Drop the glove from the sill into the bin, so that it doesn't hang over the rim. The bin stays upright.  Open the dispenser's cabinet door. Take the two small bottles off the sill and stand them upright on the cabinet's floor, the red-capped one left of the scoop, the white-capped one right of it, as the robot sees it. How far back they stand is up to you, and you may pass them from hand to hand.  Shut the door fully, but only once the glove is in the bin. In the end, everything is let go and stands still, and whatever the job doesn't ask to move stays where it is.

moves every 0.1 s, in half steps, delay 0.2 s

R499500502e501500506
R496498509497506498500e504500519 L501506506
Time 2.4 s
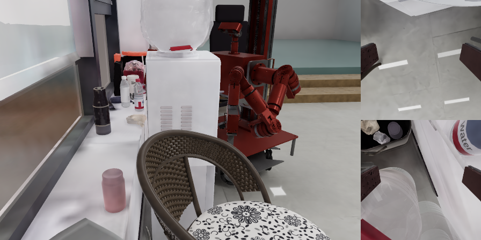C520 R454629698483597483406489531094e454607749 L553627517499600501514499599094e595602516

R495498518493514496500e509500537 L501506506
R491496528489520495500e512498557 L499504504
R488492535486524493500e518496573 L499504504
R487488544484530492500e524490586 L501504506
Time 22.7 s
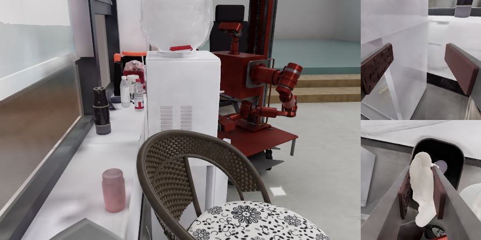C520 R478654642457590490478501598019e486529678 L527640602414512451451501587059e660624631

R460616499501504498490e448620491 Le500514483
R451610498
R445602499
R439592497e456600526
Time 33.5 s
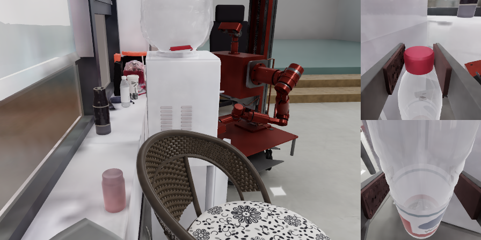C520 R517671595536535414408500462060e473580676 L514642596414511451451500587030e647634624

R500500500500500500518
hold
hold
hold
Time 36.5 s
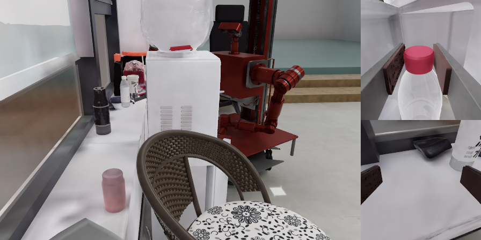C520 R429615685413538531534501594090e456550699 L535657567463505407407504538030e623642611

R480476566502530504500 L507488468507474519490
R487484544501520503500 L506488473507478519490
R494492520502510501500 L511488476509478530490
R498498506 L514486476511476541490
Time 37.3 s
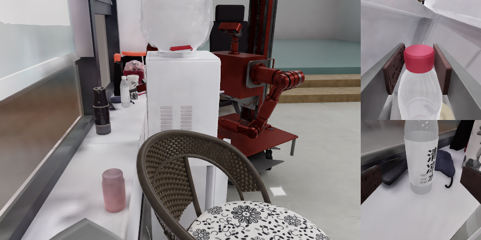C520 R423610700423534553557500582090e452548707 L539653558492511401412453501030e598640596

L515494496506486555490
L514496497508486556490
L514500500509486554490
L513502502509486554490
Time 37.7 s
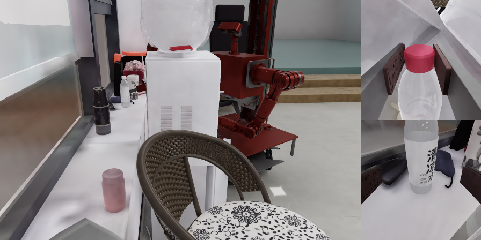C520 R423610700423534553557500582090e452548707 L541652558497515401439421490030e596640594

L509510501515486553490
L506516502519486551490
L499528502525484546490
L493538500531484540490
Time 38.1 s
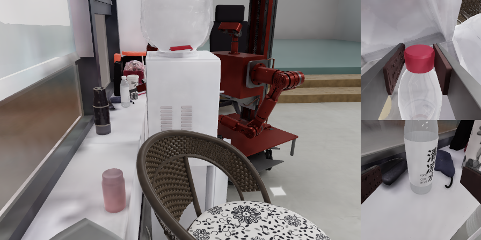C520 R423610700423534553557500582090e452548707 L542654559498526403478406476030e596640594

L493540496528486531490
L493544493524488528490
L494542491518488524490
L498538489512486522490
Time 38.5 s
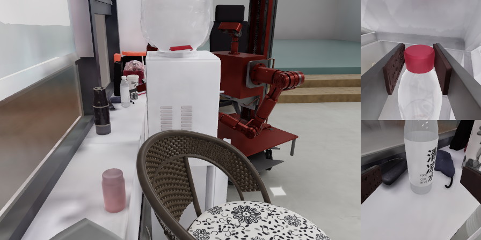C520 R423610700423534553557500582090e452548707 L540663560497545411507411455030e597640594

L497542486509484523490
L498550484507484522490
L497552483505490513490
L498556484504494505490
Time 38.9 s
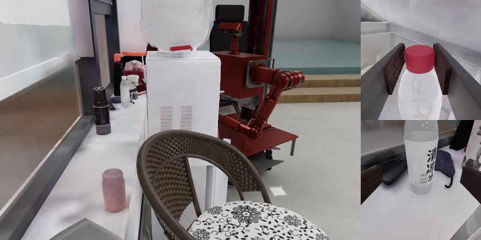C520 R423610700423534553557500582090e452548707 L538673557498552415529419450030e599641595

L498564489507498497490
L500568493508500491490e485498475
L502570501516500491490e485498473
L504568508521500490490
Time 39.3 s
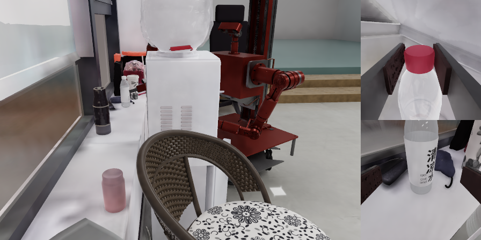C520 R423610700423534553557500582090e452548707 L537687556500558418529422445030e600641594

L509566516524498492490
L511564519529498493490
L510550517523498494490e493502464
L508536513517498497490e490502457
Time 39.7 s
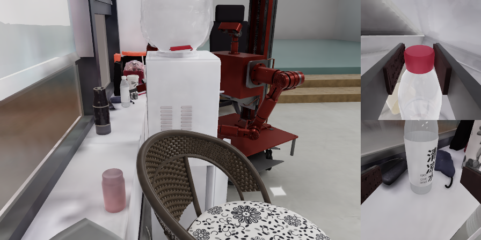C520 R423610700423534553557500582090e452548707 L538703560503572431524432430030e598641591

L504516501509500497490
L504500493
L503496492
L504498493
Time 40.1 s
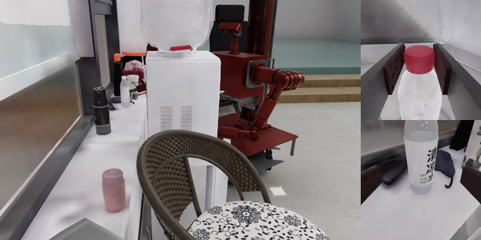C520 R423610700423534553557500582090e452548707 L539707563504578438524439425030e598641588

L504498493
L503496492
L502498497
hold
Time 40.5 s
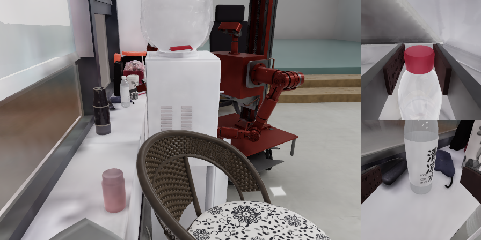C520 R423610700423534553557500582090e452548707 L539707562504578437524439425030e598641588

hold
L499498494497500501490e500500500
L491494482494506498490e499500502
L484490463489512495490e499500502
L480484448481518492490e499500502
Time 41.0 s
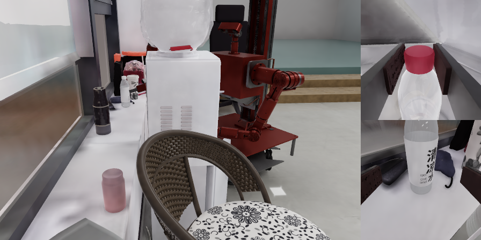C520 R423610700423534553557500582090e452548707 L538707560503576435522436426030e598641587

L473476436475522490490e499500502
L467468427471526485490e499498502
L464460420466532479490e499498502
L464452420464532475490e499500502
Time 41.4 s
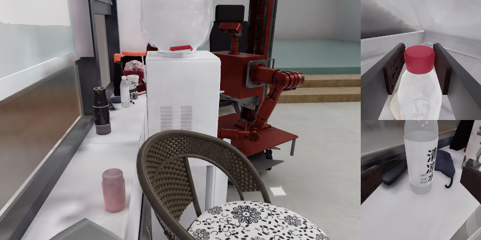C520 R423610700423534553557500582090e452548707 L533702546498563423503423437030e598641587

L462444421460534470490e498498503
L461438425456534465490e501498503
L460436434455534460490e498498503
L458434445454532457490e499498504
